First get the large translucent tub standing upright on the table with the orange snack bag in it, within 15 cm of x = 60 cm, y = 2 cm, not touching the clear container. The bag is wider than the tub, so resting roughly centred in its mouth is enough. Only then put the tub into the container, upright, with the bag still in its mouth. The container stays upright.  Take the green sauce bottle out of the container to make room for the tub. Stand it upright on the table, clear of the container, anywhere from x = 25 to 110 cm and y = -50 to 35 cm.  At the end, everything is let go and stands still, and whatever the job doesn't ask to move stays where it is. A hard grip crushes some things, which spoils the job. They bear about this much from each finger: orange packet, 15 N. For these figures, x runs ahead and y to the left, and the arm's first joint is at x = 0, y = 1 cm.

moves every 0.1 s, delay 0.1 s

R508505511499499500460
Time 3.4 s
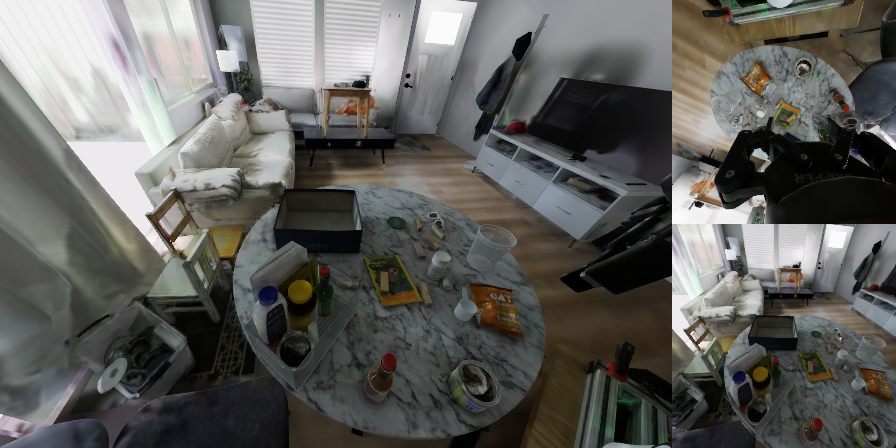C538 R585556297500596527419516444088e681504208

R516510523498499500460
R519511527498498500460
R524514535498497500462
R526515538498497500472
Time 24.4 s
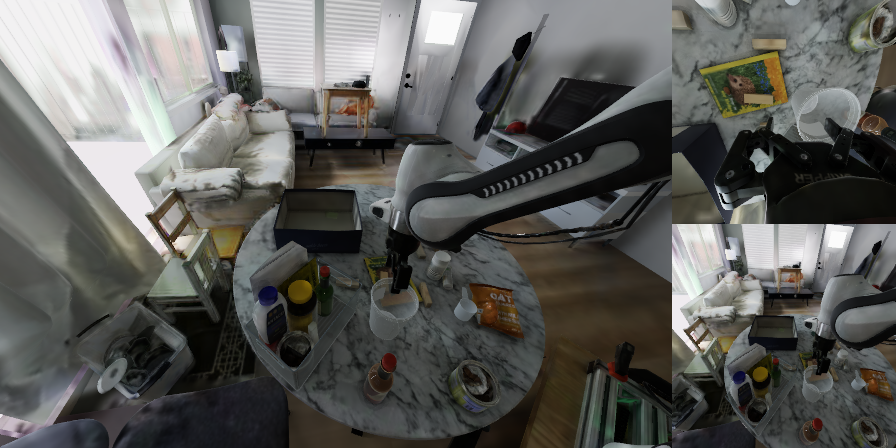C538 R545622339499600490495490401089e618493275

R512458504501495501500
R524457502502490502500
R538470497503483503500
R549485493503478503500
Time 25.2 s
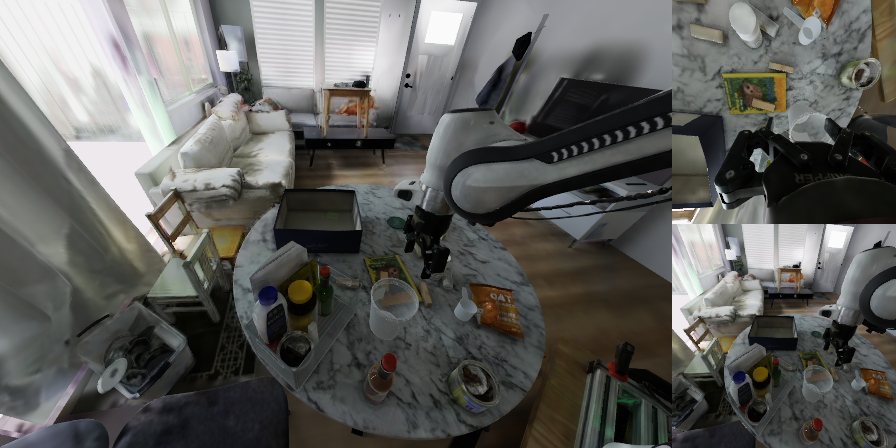C538 R558609341501600492516492402089e630487269

R540502492504481505500
R543501492505479505500
R536501494505482505500
R540501493505481506500
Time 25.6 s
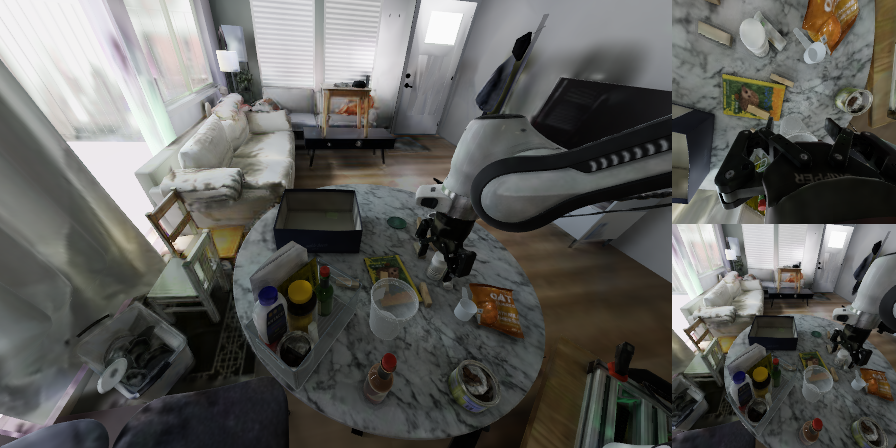C538 R570610340500600494537495407089e637485264

R543501493505479506500
R536501494505482505500
R540501493505481505500
R542501493505479506500
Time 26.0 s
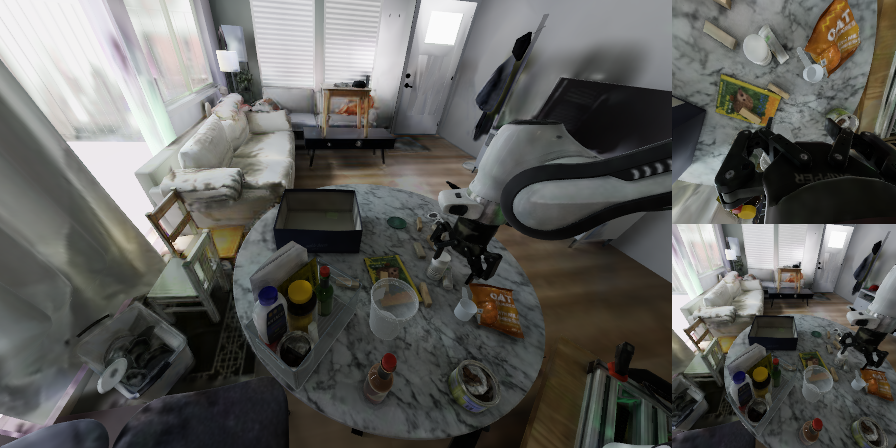C538 R581611339498600496553498415089e644484260

R535501494505482505500
R539500494505481506500
R541500494506479506500
R533500494505482505500
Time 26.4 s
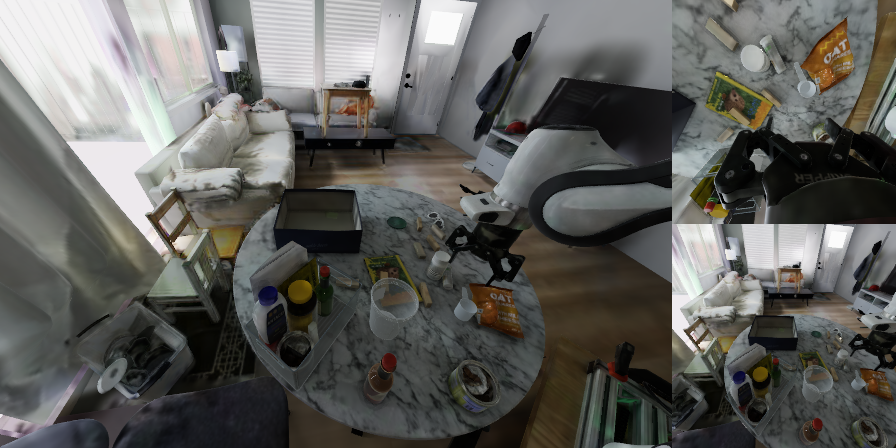C538 R592612339496600497568500427089e651484256

R537500494506481506500
R539500493506479506500
R533500494506482506500
R536500494506482506500
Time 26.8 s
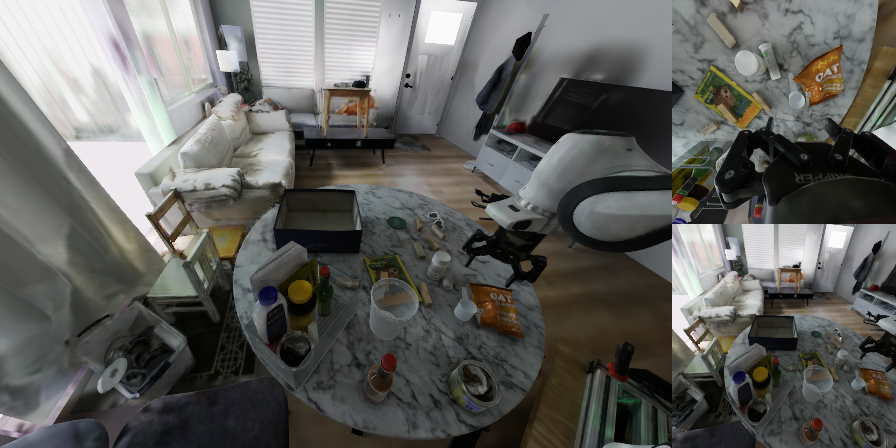C538 R604613338494600498580504441089e658484252

R539500494506480506500
R533500495505482505500
R535504495506480506500
R537507494506478506500
